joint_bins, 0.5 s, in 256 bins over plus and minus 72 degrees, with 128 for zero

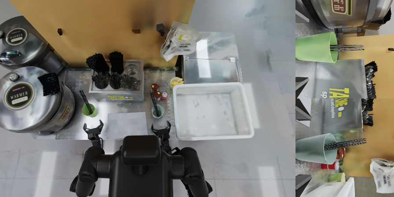R joints 34 -21 27 -101 -5 -27 -18, 288 -113 95, 97 22 -13, 22 -97 -6, 107. L joints 32 22 -3 -78 18 -47 18, 293 407 72, 96 28 -3, 27 -96 -6, 107. Camera 69 -36 1334, 30 1 -95, 1 -100 -1

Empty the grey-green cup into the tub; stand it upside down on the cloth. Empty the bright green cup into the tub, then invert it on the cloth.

128 128 128 128 128 128 128 255 126 130 126 133 131 124 127 255
